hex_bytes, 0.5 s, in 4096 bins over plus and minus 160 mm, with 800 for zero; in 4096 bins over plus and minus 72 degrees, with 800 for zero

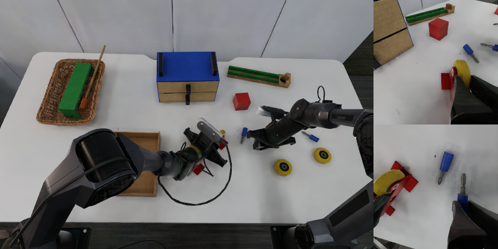R 271 690 293, -25 97 -1, 97 25 -2, 15. L 120 678 309, 58 54 61, 72 0 -69, 18. Camera 733, 3 88 47, 100 -3 0

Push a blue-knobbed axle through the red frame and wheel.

7BD5858E497D748477FFF8058007FF800800800FFF
